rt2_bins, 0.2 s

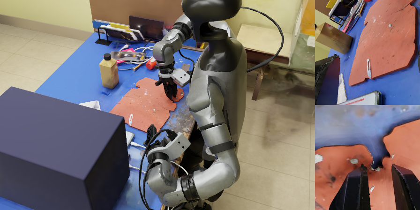R 149 -78 27, -25 9 -96, 36 93 0, 17. L 112 159 85, 36 -92 -14, -58 -11 -81, 56. Camera -111 747 783, 26 -68 -68, -93 -36 0

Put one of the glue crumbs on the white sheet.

0 128 128 125 128 128 128 201 128 128 128 128 128 128 79
